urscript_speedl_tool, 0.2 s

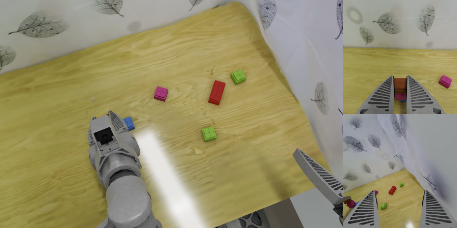R 299 611 154, -29 39 87, 93 32 16, 119. L -165 738 269, -32 61 72, 91 0 40, 31. Camera 831, 0 93 36, 100 0 0

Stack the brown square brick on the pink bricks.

speedl(in_tool([0.000, 0.000, 0.000, 0.00, 0.00, 0.00]), a=5) # right
rq_move(3) # right
speedl(in_tool([-0.005, 0.000, 0.003, 0.00, 0.00, 0.00]), a=5) # left
rq_move(255) # left
